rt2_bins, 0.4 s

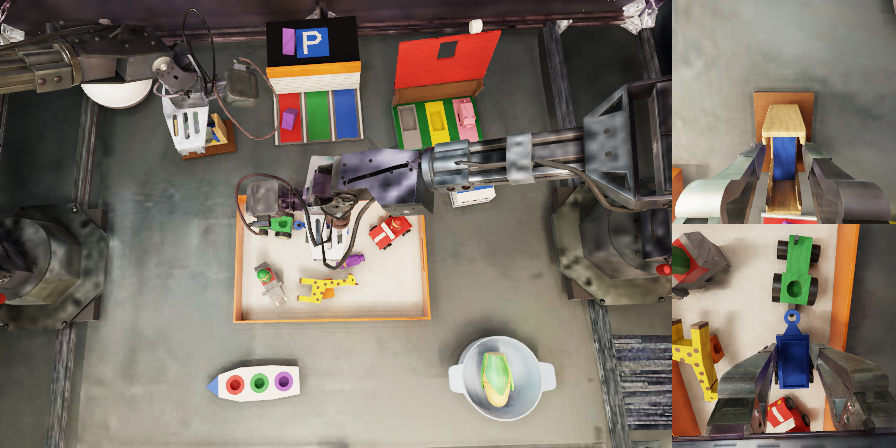R 48 18 40, -1 23 -97, 100 -1 -2, 34. L 220 212 41, 0 0 -100, 99 13 0, 33. Camera -108 -17 725, 22 1 -98, -4 -100 -2

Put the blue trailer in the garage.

0 149 122 147 126 128 83 162 128 128 128 128 128 128 121
